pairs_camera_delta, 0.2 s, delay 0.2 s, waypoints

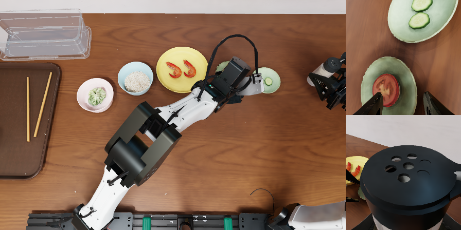R 396 -113 673, -55 -66 51, 83 -52 22, 37. L 207 -106 812, 49 -28 83, 20 96 20, 37. Camera 790, 0 -34 -94

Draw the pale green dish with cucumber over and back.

R: position x=+2 y=-1 z=-1 rotation rx=+0.6 ry=+0.3 rz=-0.2 grip=-37 | L: position x=+75 y=+19 z=-7 rotation rx=+2.0 ry=+6.6 rz=+9.9 grip=+1
